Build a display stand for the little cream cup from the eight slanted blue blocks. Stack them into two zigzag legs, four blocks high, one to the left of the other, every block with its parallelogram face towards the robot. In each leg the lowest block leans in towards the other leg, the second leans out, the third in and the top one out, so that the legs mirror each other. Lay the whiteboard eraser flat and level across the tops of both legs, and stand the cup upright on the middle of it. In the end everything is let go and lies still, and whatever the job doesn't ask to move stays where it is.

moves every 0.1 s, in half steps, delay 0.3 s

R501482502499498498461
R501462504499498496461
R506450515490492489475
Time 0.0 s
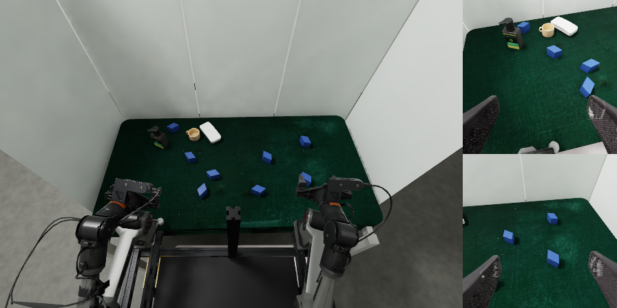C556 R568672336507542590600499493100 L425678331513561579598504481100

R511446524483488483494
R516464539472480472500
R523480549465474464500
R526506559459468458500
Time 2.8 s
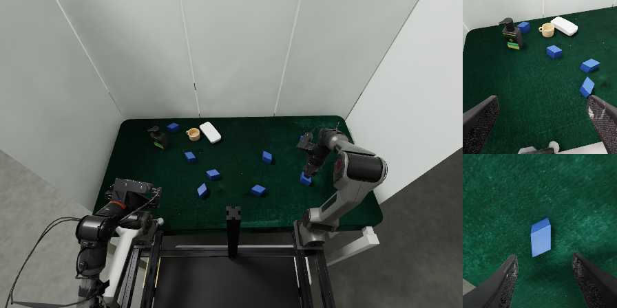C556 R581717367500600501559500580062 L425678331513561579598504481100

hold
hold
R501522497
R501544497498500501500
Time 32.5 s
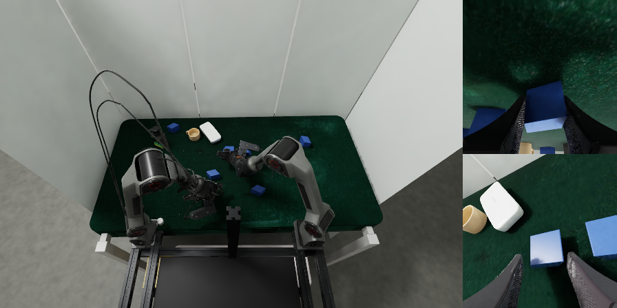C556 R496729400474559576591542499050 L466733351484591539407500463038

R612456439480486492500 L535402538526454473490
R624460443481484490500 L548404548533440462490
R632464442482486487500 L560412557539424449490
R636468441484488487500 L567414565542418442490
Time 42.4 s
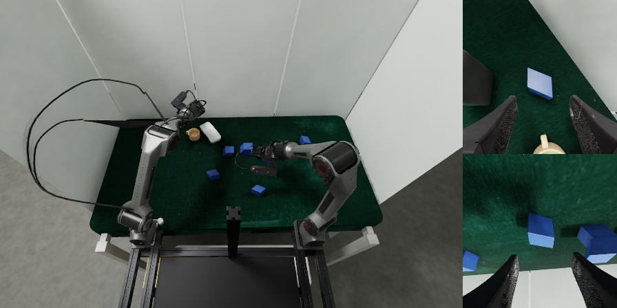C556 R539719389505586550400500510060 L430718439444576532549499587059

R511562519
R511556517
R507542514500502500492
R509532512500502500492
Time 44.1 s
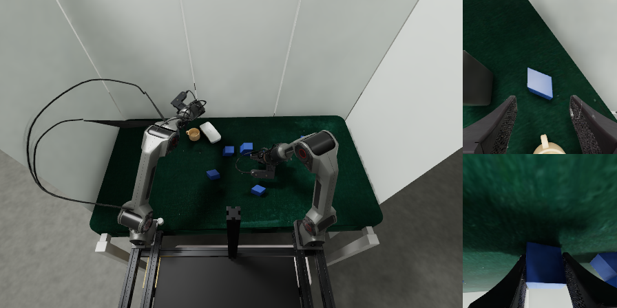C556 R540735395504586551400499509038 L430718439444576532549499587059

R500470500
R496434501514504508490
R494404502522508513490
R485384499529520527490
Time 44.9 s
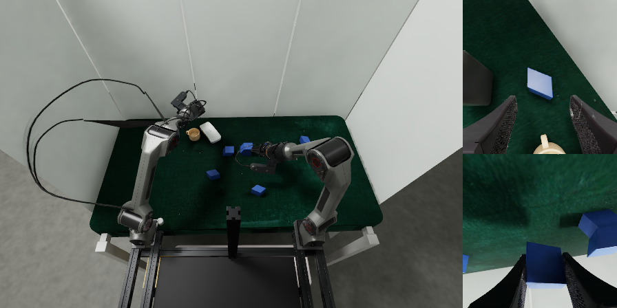C556 R538719396500579562402488514038 L430718439444576532549499587059

R436426494520576589490
R431438498518578594490
R430448496515580597490
R430468496512580596490
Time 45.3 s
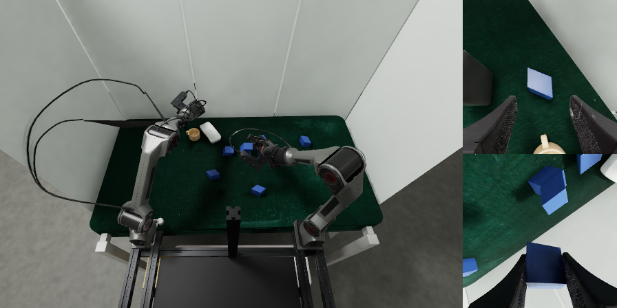C556 R529704395496567574423451540038 L430718439444576532549499587059

R430486496510580596490
R430504496510582595490
R430512496512582596490
R433526497516580594490
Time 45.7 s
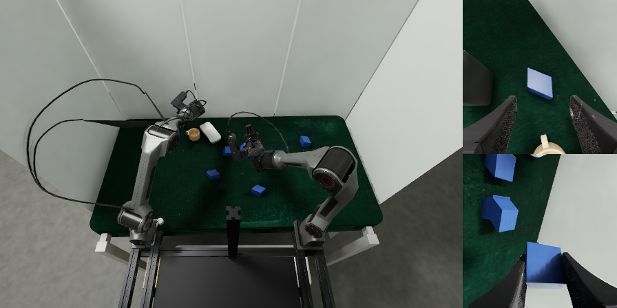C556 R517696395498558582480420556038 L430718439444576532549499587059

R433534497520580593490
R437548502523576590490
R440556505526574586490
R454562515524560570490
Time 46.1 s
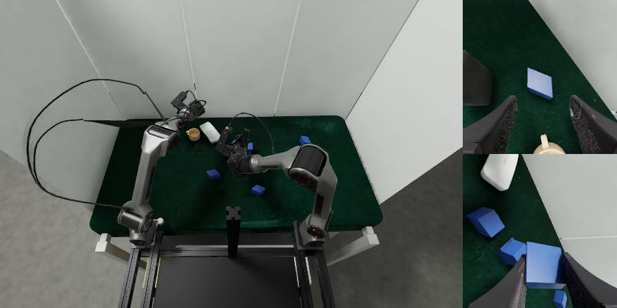C556 R504700395507553585546423544038 L430718439444576532549499587059

R465562521521546556490
R481550522514528533490
R491538522510514520490
R497516516507506508490
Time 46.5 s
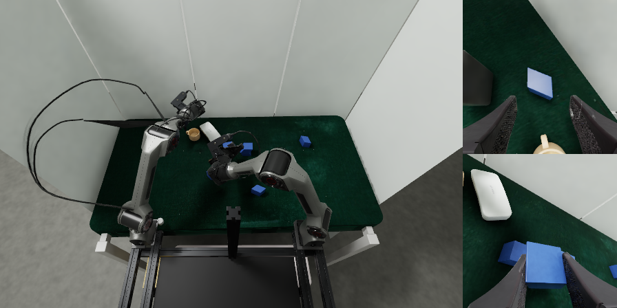C556 R494711396517547586586449510038 L430718439444576532549499587059

R500500511506502504490
R498492507
R498490505
R500490504
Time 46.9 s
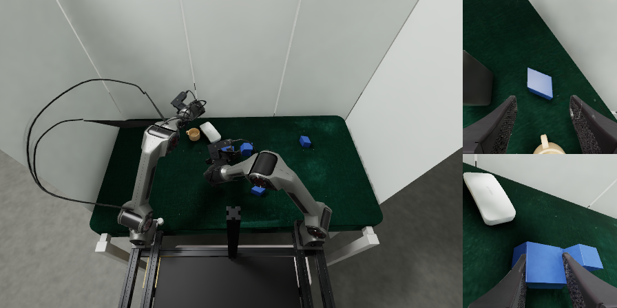C556 R493718399520546586591459501038 L430718439444576532549499587059

R500492504
R500492504
R501494502
R501494502
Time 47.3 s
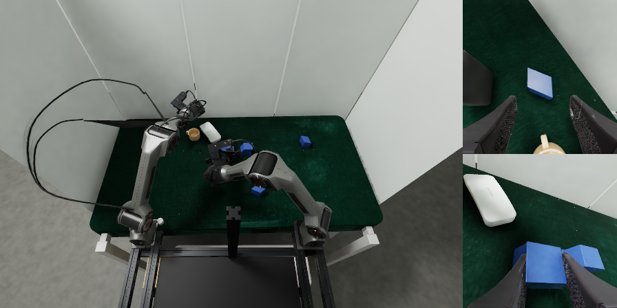C556 R493718399520546587591459500038 L430718439444576532549499587059

R500496500
hold
hold
hold
hold
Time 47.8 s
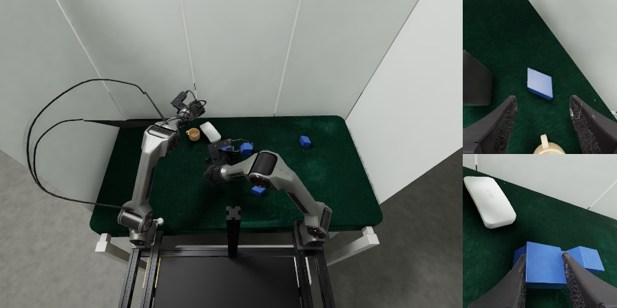C556 R492718399520545587591459500038 L430718439444576532549499587059

R503506518498502501490 L489518504500498500500
R505516537 L478538508
R506528545 L468556512499494498500
R505540541 L461564515499492498500
R499544526495498498490 L463556514
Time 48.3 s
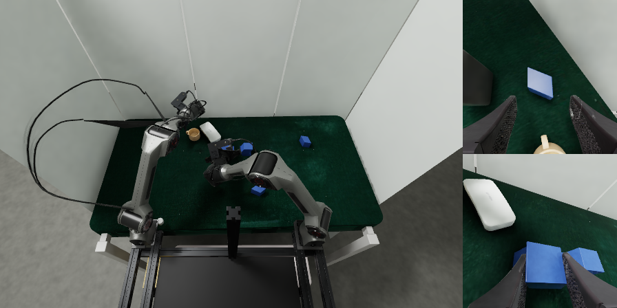C556 R493717401520544587592461499038 L430719439444576532549500587059

R495542515495496498490 L469544514
R494536507 L478530515503498501493
R494532502 L481520513503500501493
R496524500 L486508509
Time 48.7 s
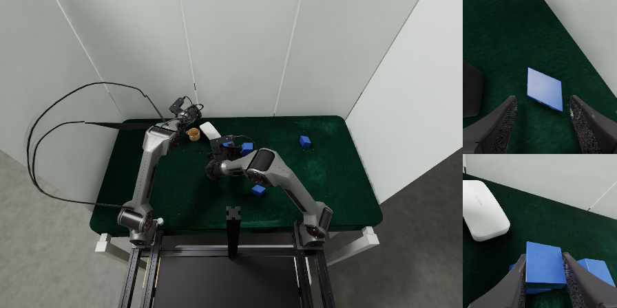C556 R494721407522544587592460497038 L425730440444578529547501588059

R496520500 L490500508
R496516500 L491496505
R496516500 L491496505
R496514500 L491496505
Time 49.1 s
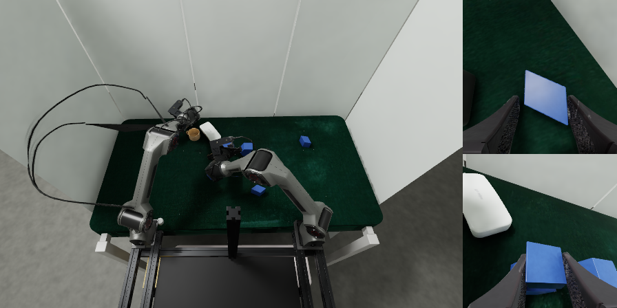C556 R494724408522544587591459498038 L423734442444578529547501588053

R496514500 L491496505
R497512499498498501524 L493496503503500501474
R497508499498500501524 L496498501502500499474
R499504498500500500515 L498500501502500499486
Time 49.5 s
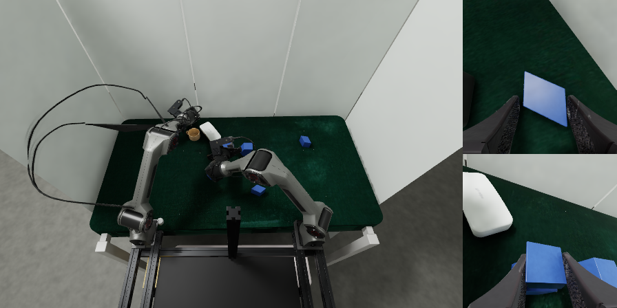C556 R494724408522545587591459498038 L423734442444578529547501588053

L499500498500498500490
L499500498500498500490
L499500498500500500490
hold
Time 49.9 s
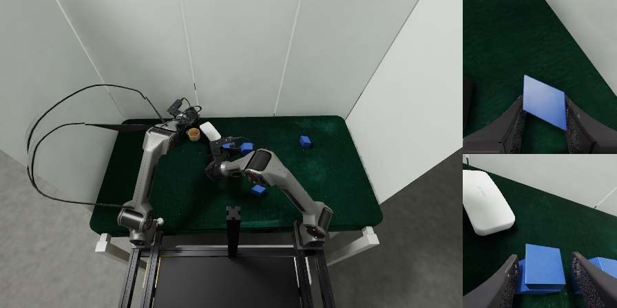C556 R493725408521545587592460499060 L423734443444577530547500588038

hold
hold
hold
hold
R495490493
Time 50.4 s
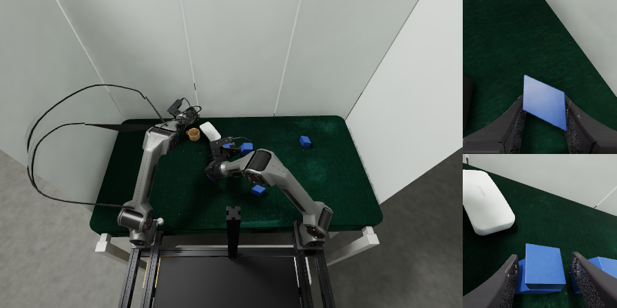C556 R494725408521545587592460499060 L422734443444577530547500588038

R491478486
R483454477
R475432467
R477418468499502498500 L501480497
R484416470497504497500 L503460497498502501490
R518420480488508492500 L517424489492518507490
R550424490481510488500 L534396481486534514490
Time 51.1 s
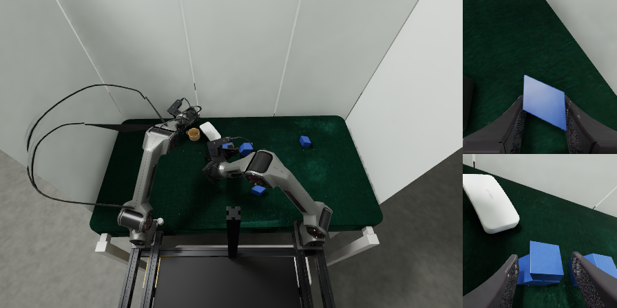C556 R491720404521546586591460500060 L422734442444577530547500588038

R594428501465514485500 L562382466480562527490
R630432511453516483500 L590382456475584535490
R660442517444516487500 L606392452473598542490
R671450518439514491500 L608400458474604546490
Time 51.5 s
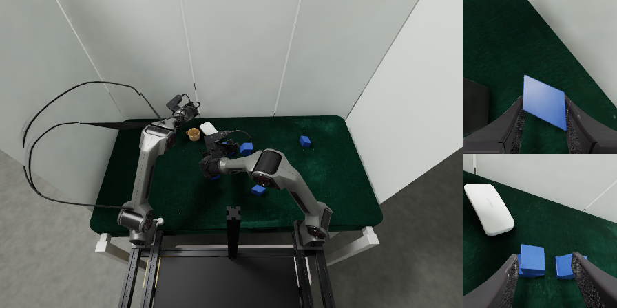C556 R492708401524551582590456501060 L424722441444576533556505583038

R670460516441508501500 L607410460478604549490
R668466515443504508500 L605418461481602552490
R659476514451502516500 L606428458484600555490
R649484515455498523500 L606436458487600556490
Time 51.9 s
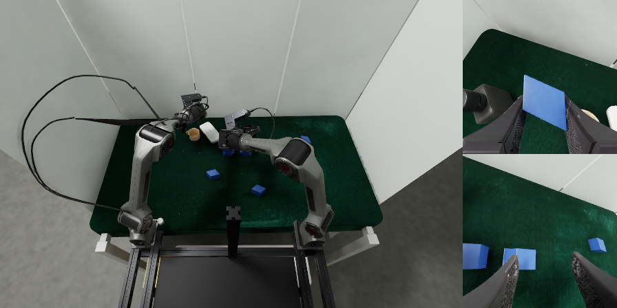C556 R517698405535571561588452505060 L439705432449571549585532542038

R637490518464496528500 L606446458488598560490
R629492520471494532500 L608454458491598561490
R625496526483492534500 L607466456492596565490
R624498529490490536500 L607476456495596566490
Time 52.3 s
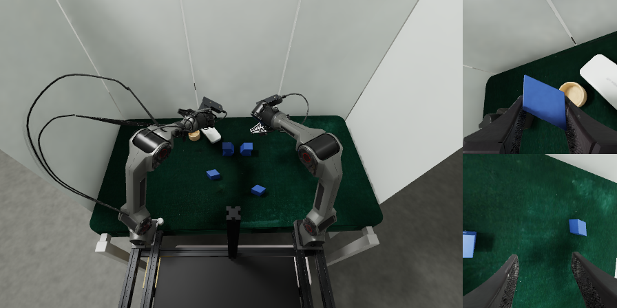C556 R546695407532588534591462513060 L455695425462564567580558489038

R621510534498488535500 L609488455496594570490
R620522536502488535500 L609498453499594571490
R604548538507488530500 L609508453500592575490
R587566538512488526500 L609514453502592574490
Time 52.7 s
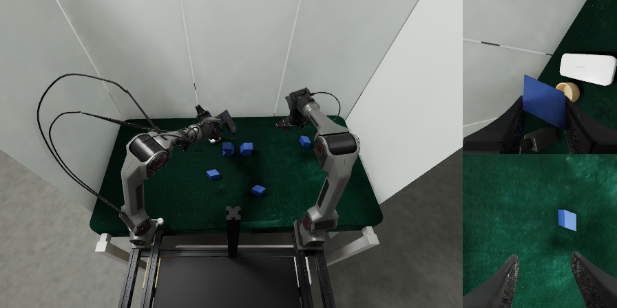C556 R570697409514597521597482518060 L471691417480559578539578451038

R556574535513492517500 L610524453504590575490
R530576529512494510500 L610536451507590576490
R512560521508496505500 L610550451510590578490
R504544518507496502500 L607554454511588577490
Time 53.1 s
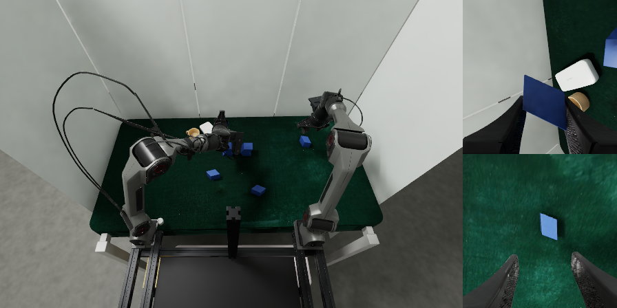C556 R588706414498598521598498522060 L488692410500556583478581445038

R502520512507498502500 L597556462512578568490
R502506510 L586554468513570559490
R501500508 L568544483512552543490
R501498508 L554536495510538528490
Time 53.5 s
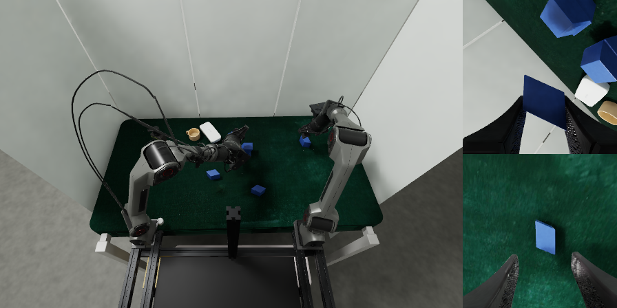C556 R590716416494597523597500524060 L504700402517557580427562472038

R500498506 L536518499507522514490
R500498506 L523506500505512507490
R500498506 L517496500503506503490
R501498504 L515494501
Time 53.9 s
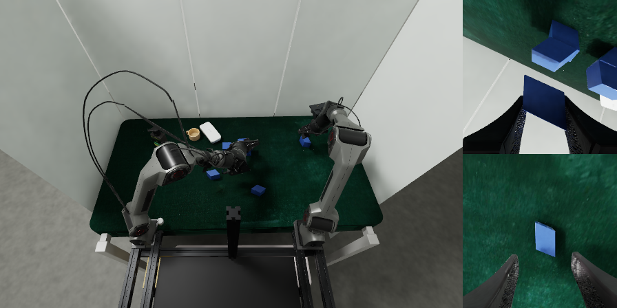C556 R590717416494597524597500524060 L512709399525559577410543496038

L515494499
L515496499
L512496498
L506498498
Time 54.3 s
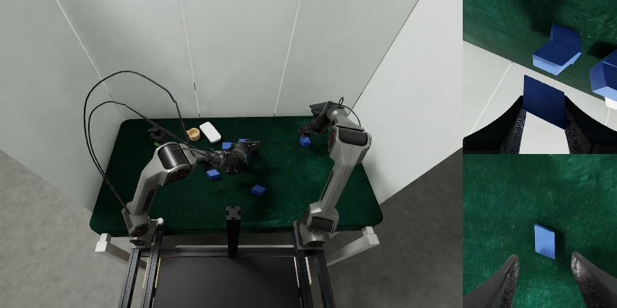C556 R590717417493596526597500524060 L513710400526559577409541499038

hold
hold
hold
R500522504 L500512517
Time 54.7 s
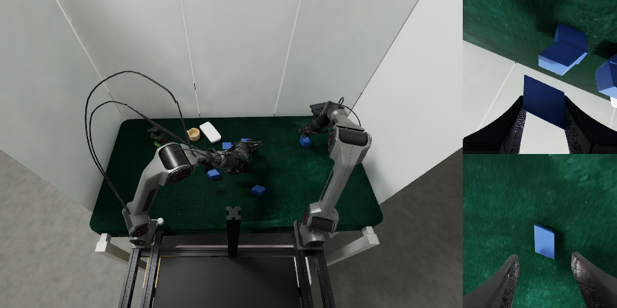C556 R590717417493596526597500524060 L515709399527558577409541501038

R500542506497502499500 L500522534
R500564511 L498530539
R498574511 L496532542
R497566510 L497530533
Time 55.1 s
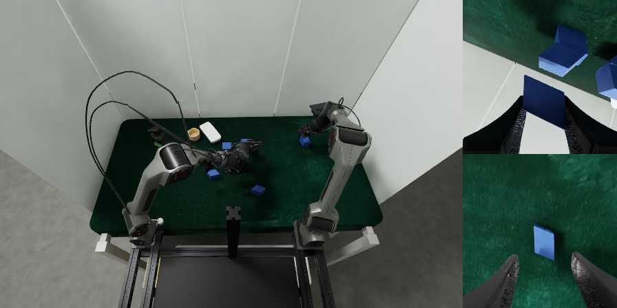C556 R591718417493596526597500524060 L515710400527558577409541501038

R495554510 L499526522501500497490
R495540508500502500485 L500520513
R493532509500500500485 L499514509
R491520505500500500492 L499508509
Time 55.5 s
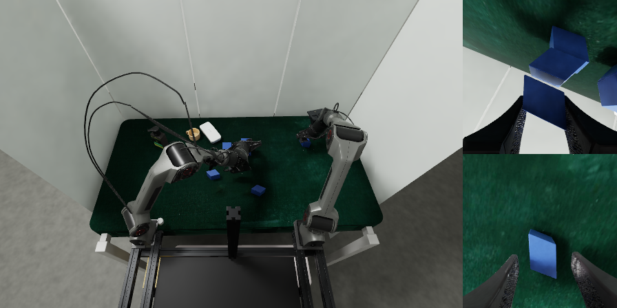C556 R591729418494597525597500523060 L515716405526559577408540501038

R493510503 L498502507
R493504503 L496500508
R493502503 L496500506
R492502501 L496502506
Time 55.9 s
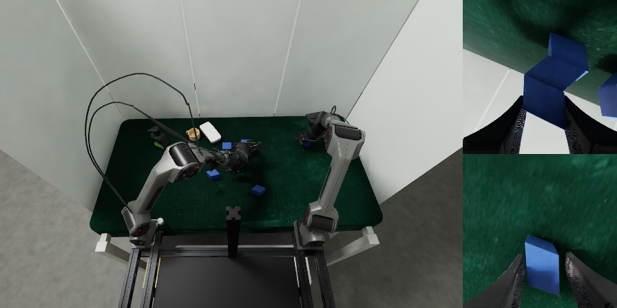C556 R591734419494597525597500522046 L516718405527558577409540501038

R492502501 L496502506
R494502502500500500474 L496500506500498500523
R498502501500500500474 L497500503500498500523
R500502500500500500487 L498500501500500500515
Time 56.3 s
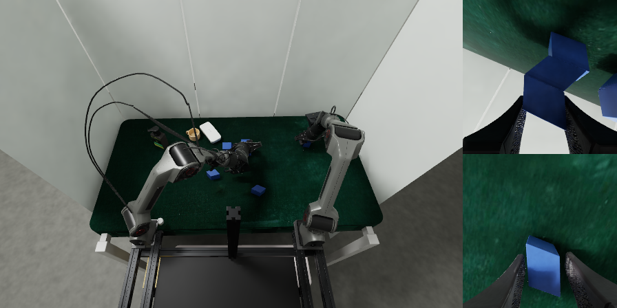C556 R591734419494597525597500523046 L516718406527558577409541501038

R500502500500500500491
R500500500500500500491
R500502500500500500491
hold
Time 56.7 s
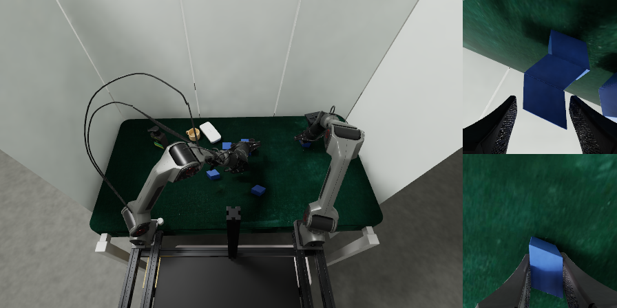C556 R590734420494597525597500523030 L515718406527558577409541501059

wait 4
R499484498 L493490494
R499466498 L487478488
R494442496500502500490 L480452480
R490420495 L473432474
R480422497502508499490 L458406460496490489500
R470436494504512499490 L441392449488482479500
